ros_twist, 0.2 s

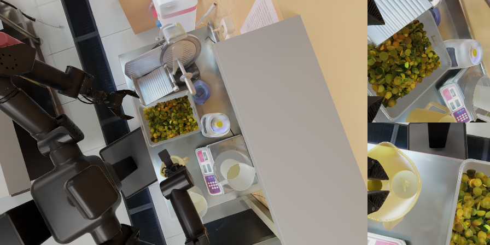R 282 -128 246, -10 4 -99, 99 0 -10, 17. L 282 250 316, 48 -48 -73, -70 -71 0, 103. Camera 438 12 1362, 2 5 -100, 87 -49 0

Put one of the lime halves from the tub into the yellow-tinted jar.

right_twist: {linear: {x: -0.010, y: -0.006, z: -0.082}, angular: {x: 0.05, y: 0.01, z: 0.01}}
right_gripper: {position: 0.014}
left_twist: {linear: {x: 0.000, y: 0.000, z: 0.000}, angular: {x: 0.00, y: 0.00, z: 0.00}}
left_gripper: {position: 0.103}
